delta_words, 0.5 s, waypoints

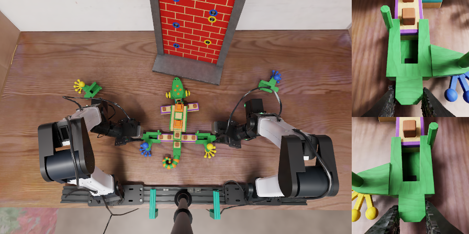R 148 840 212, -70 71 -1, 0 2 100, 22. L -150 843 220, 72 69 -4, -6 1 -100, 21. Camera 873, -1 94 34, 100 1 0

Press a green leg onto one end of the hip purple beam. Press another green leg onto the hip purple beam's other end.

R left 13 tipaway 0 close 11 L right 12 up 1 tipaway 0 close 11
